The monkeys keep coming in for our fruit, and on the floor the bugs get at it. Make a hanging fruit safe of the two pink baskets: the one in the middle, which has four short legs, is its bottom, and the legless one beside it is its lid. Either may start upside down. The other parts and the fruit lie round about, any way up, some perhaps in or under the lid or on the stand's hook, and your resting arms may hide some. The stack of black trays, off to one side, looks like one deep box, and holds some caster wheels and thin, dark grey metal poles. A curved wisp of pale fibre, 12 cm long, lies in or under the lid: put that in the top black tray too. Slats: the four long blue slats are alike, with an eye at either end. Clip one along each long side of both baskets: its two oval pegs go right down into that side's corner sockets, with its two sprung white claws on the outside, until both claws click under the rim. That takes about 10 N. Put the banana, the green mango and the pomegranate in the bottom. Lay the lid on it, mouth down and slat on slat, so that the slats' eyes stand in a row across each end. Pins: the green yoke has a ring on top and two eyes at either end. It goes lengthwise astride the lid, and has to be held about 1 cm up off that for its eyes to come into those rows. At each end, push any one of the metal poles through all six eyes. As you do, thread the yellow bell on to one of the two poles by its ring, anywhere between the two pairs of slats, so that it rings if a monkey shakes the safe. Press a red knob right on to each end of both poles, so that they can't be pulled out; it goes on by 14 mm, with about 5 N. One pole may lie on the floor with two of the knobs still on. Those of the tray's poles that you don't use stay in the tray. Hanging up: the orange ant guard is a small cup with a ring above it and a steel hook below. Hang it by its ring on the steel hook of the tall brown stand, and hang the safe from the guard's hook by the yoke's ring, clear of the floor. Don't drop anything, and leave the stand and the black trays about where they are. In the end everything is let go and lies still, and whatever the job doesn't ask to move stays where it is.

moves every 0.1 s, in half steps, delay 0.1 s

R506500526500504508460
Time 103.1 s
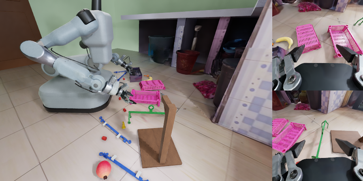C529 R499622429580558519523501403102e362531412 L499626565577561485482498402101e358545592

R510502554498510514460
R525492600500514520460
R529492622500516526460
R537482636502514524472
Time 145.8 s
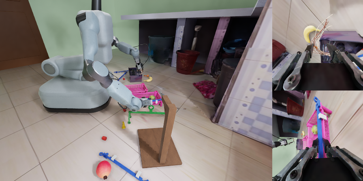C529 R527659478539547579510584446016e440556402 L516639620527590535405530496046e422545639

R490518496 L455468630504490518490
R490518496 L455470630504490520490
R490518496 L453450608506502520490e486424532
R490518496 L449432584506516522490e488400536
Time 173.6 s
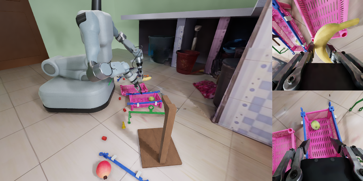C529 R514643491554584505503504400078e442558405 L518639557522594474512524596035e449534642

R473478384508512496511
R467486382506510498500
R461492382504508500500e437408435
R463492380504508498500e440404442
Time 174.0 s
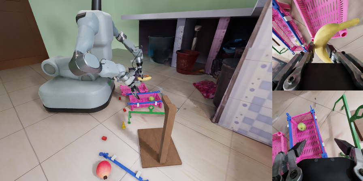C529 R508640466555583504494509401096e431540388 L518639557522594474512524596035e450533642

R459494378504508498500 L494504472500504500490
R457496380502508500500 L488508444500510500490e528518480
R455496380 L477514404500516500490e544536464
R453496380498504500500 L473518386502520498490
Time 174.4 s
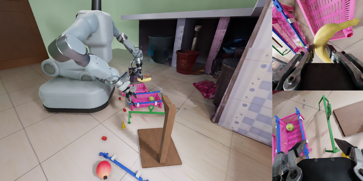C529 R500640441556582503489511401096e423519379 L516640549521594473517524596035e453536639

R449498376496506502500 L469520372500524500490
R445502380496504504500 L469520378500524500490
R447502378496504504500 L475520384502522500490
R445502378496504504500 L471522382502522500490
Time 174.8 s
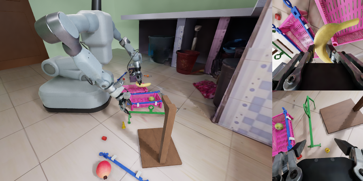C529 R490639416556583500486510401096e421501375 L510644524517594470532523592035e463548626

R443504378496504502500 L473522380502522500490
R443508378496504502500 L473524382504520500490e561528407
R439512376494504504500 L475524384502520498490e563518403
R439512376494504504500 L477524390502522498490
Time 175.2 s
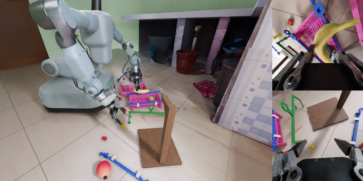C529 R479640392554584497483508402096e422490375 L504647498512594468546523586035e473556608

R437514379494504504500 L483540420504516500490
R437516379494504504500 L490552444502510500490
R437518381494504504500 L498566484e520498462
R437518381494504504500 L498570500e518494474
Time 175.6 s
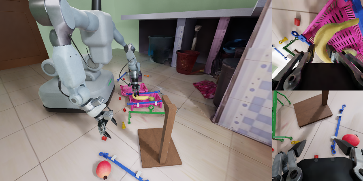C529 R466643369552585493480505402096e423489375 L500655482509594467555523580035e479560593

R435518381494504504500 L506556512
R435518379494504502500 L504542506
R441522384494504502500 L500536502
R447524390494504504500 L498538502
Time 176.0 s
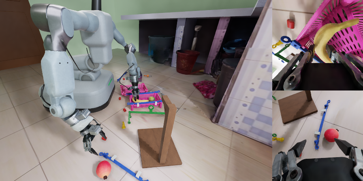C529 R453647346550586490477502403096e421495375 L501665482509594468555522580035e480559589

R477528428 L500530504e506498488
R502532462 L498520504e510496490
R516528490e480532504 L502508502502500498520
R516518496e480520504 L502502500502500500520
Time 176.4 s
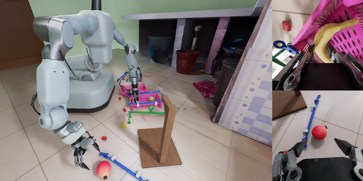C529 R449654334548587487476500403096e419504375 L500669483509594468555522581036e481560588

R508506494 L500502498500500500517
R504502498 L504502500500500500506
hold
hold
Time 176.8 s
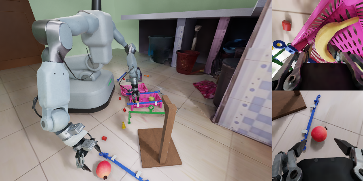C529 R450655333549586487475499403096e417506376 L500670482509594468555522581054e481560587

R502500504
R502500504
hold
hold
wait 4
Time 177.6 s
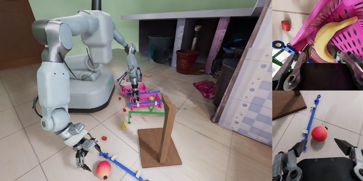C529 R450655333549586487475500403096e417507376 L500670483509594468555522581054e481559588

R512522496 L496466512
R524542494498502502500 L492432524
R534546492 L488418542506488498470
R534538488 L480422554512476498470
R526530486 L467432566516470502479
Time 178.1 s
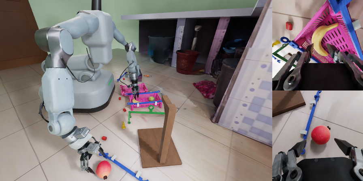C529 R454663333547587487475499403096e415513377 L500658491512596474549517586038e481557595

R520522488 L465440578518466502495
R518520490 L465456592516466500500
R516522492 L461470602516468500500
R514516494 L457486616518470502500
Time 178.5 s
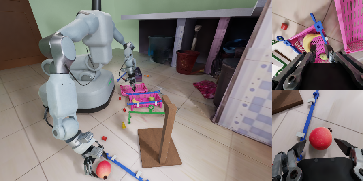C529 R457669332547587486475499403096e415520379 L494648510517598491526504597025e476556604

R510508494 L455494618516470502500e473478562
R506502494 L455498626516470502500e475470564
R504502498 L457498626518472502500
R502500500498502500460 L457498624518470502500
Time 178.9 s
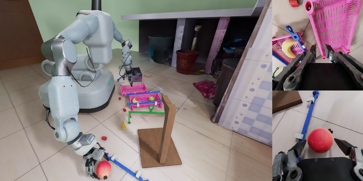C529 R458670331547587486474498403096e415523380 L487647536516598508503492600025e469552617

R502500500500502500460 L455500624516470502500
R502500504502500498460 L457500626518470500500
R502500500500500498460 L459498628518470500500e472456554
R502500498498500500460 L455498624516470502500e474452552
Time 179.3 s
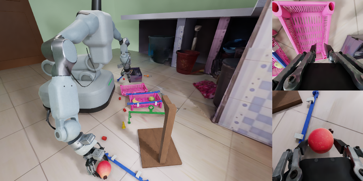C529 R459670331547587486474498403079e415523380 L479647562512596524480479596025e461546629

R502500498500500500460 L461498628518470502500
L459498626518470502500
L457498628518468502500
L459498628518468500500
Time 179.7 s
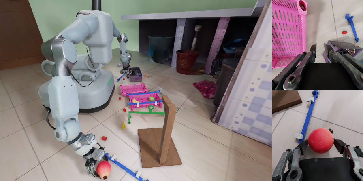C529 R458670331547587486474498403079e415523380 L471647588504593538460467586025e454536639

L461500630520470500500
L459500630520470502500
L461500630518468502500
L463504628520466500500
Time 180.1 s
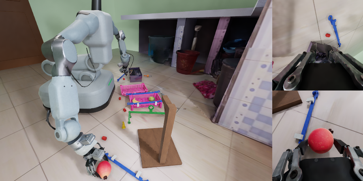C529 R459670331547587486474498403079e415523380 L463647614494587549443457569025e447528646

L463508628520466500500
L465520616520466500500
L469528612524464500500
L473542594522464502500
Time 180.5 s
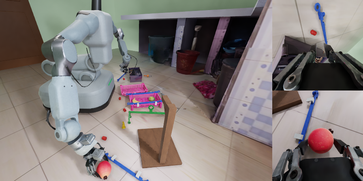C529 R459670331548587486474498403079e415523380 L455650638480579557428449546025e442523648

L475550590522466502500
L479544570516478500500
L480534552508490500500
L484522532
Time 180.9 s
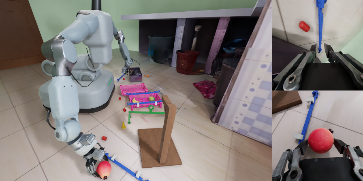C529 R459670331548587486474498403079e415523380 L451659653469573561421444526025e444529646

L490516520
L494508508
L496502502
hold
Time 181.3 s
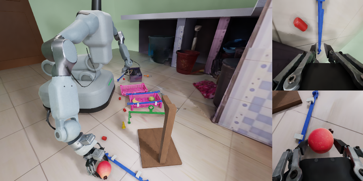C529 R459670331548587486474498403079e415523380 L450661656468572562421444524025e443530645

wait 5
R500468500 L492518516
R500436502 L484534530
R516410516498494500490 L478538536
R530406542502488500490 L480534534
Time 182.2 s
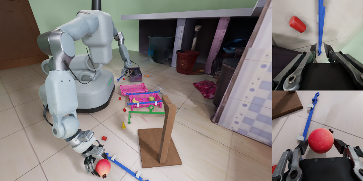C529 R459661329548587485474497403079e417513377 L448666659468572561421444525025e443532645

R545404564504484500490 L484528528
R547406568502482500490 L488522524
R553426586502482500490 L490520520
R553446598502482500490 L490520518
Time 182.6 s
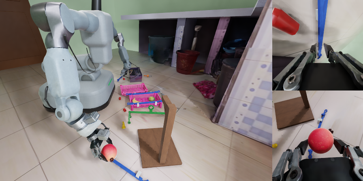C529 R468643337549586489483497401079e422493375 L445671664468572561421444524025e442534643

R561472618504482500490 L492514514
R565488623504484500490 L496508510
R567498631504484498490 L500504504
R567498629504484498490
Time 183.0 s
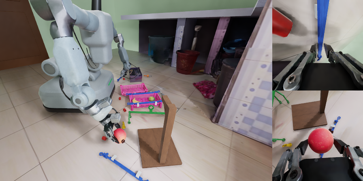C529 R480636360549587496497497400079e425483376 L444674667468572562421444524025e442536643

R565498631504484498490 L500502500500500500474
R565498631502482498490 L500502500500500500474
R559498634502484498490 L500500500500500500484
R559496634504484498490 L500500500500502500484e490504500
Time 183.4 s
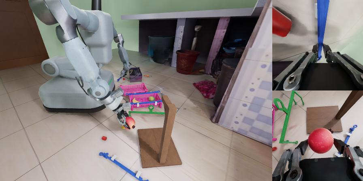C529 R492637385549587502509497400079e423487375 L444674667468572562421444524016e442536643

R555494636504484498490 L500500500500502500484e488504500
R553494632502484498490 L498502498
R549494636502484498490
R547494634502484498490
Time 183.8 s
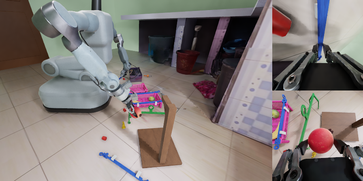C529 R502637411548587508520498402079e421498375 L444674667468572562421444524016e441537643

R543492636502486498490e476604514
R541492636502486498490e476614524
R535494636504486498490
R537494634502486498490
